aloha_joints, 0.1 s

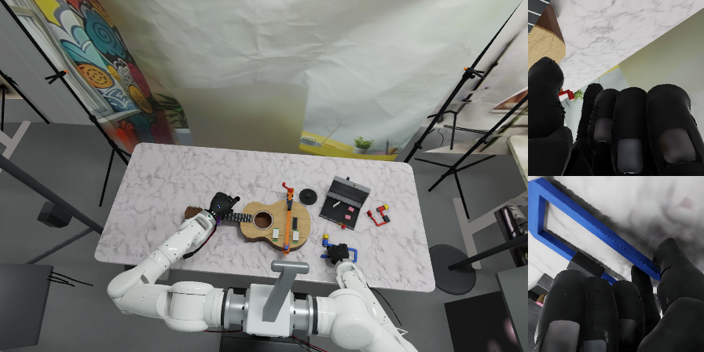R joints -126 -44 82 -113 -75 8 16, 303 -297 10, 0 31 -95, -99 12 4, 19, tips 22 -141 205, 32 -151 190, 12 -122 113, 25 -126 115, 25 -115 98. L joints 80 -28 -50 -104 57 2 12, 472 198 162, 21 -42 -88, 91 -25 34, 34, tips -19 146 192, -7 180 197, -9 130 109, -4 126 98, 9 126 85. Camera -80 13 1416, 50 3 -87, 7 -100 0
[1.402, -0.485, -0.865, -1.807, 1.003, 0.035, 0.214, 0.37, -0.019, 0.146, 0.192, -0.007, 0.180, 0.197, -0.009, 0.130, 0.109, -0.004, 0.126, 0.098, 0.009, 0.126, 0.085, -2.197, -0.769, 1.429, -1.972, -1.308, 0.141, 0.274, 0.21, 0.022, -0.141, 0.205, 0.032, -0.151, 0.190, 0.012, -0.122, 0.113, 0.025, -0.126, 0.115, 0.025, -0.115, 0.098]

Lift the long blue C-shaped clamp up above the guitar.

[1.402, -0.485, -0.865, -1.807, 1.003, 0.035, 0.214, 0.39, -0.018, 0.146, 0.191, -0.006, 0.180, 0.196, -0.009, 0.130, 0.109, -0.004, 0.126, 0.098, 0.009, 0.126, 0.085, -2.197, -0.769, 1.429, -1.972, -1.309, 0.139, 0.274, 0.00, 0.028, -0.146, 0.201, 0.033, -0.143, 0.182, 0.012, -0.122, 0.113, 0.025, -0.126, 0.115, 0.025, -0.115, 0.098]
